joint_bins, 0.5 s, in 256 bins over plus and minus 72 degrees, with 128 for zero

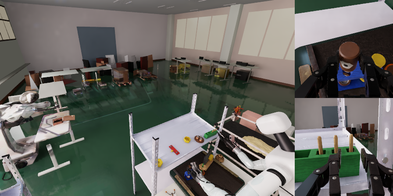R joints 42 -79 -45 44 70 -59 -119, 638 -271 354, 97 -17 17, -16 -99 -4, 33. L joints -45 40 52 -70 14 8 14, 554 252 171, 80 -34 -50, -33 -94 10, 32. Camera -117 1122 1421, 79 -45 -42, -49 -87 0

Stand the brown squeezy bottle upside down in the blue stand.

128 130 126 130 131 128 127 87 131 134 122 132 135 126 136 0
